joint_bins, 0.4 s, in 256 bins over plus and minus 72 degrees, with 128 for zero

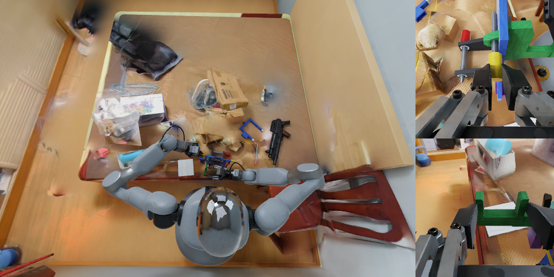R joints 6 39 -102 111 42 25 1, 241 53 223, 9 94 -33, 100 -10 -1, 54. L joints 28 -30 24 -107 -22 13 57, 354 92 237, -4 -70 -72, -99 11 -4, 15. Camera 68 44 1454, 32 2 -95, 8 -100 1

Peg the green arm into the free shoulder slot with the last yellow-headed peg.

128 128 128 128 128 128 127 173 128 128 128 128 128 128 128 139
